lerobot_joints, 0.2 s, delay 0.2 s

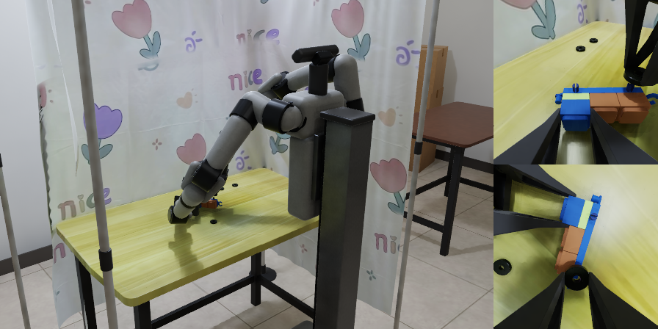R joints -76 -13 -113 -58 120 31 14, 405 99 73, 16 16 -97, 69 -72 -1, 24. L joints -8 50 -38 -76 35 -33 -41, 445 162 34, 48 -84 -25, -87 -49 -1, 30. Camera -1048 1182 848, 71 -61 -34, -65 -76 0
{"right_j1.pos": -76.4, "right_j2.pos": -12.7, "right_j3.pos": -112.7, "right_j4.pos": -57.5, "right_j5.pos": 119.5, "right_j6.pos": 30.5, "right_j7.pos": 14.1, "right_grip.pos": 27, "left_j1.pos": -7.7, "left_j2.pos": 49.5, "left_j3.pos": -37.7, "left_j4.pos": -76.0, "left_j5.pos": 34.5, "left_j6.pos": -32.6, "left_j7.pos": -40.6, "left_grip.pos": 33}

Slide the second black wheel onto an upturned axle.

{"right_j1.pos": -75.2, "right_j2.pos": -13.7, "right_j3.pos": -113.0, "right_j4.pos": -55.3, "right_j5.pos": 118.6, "right_j6.pos": 31.2, "right_j7.pos": 13.0, "right_grip.pos": 0, "left_j1.pos": -7.7, "left_j2.pos": 49.5, "left_j3.pos": -37.7, "left_j4.pos": -75.9, "left_j5.pos": 34.5, "left_j6.pos": -32.6, "left_j7.pos": -40.6, "left_grip.pos": 0}
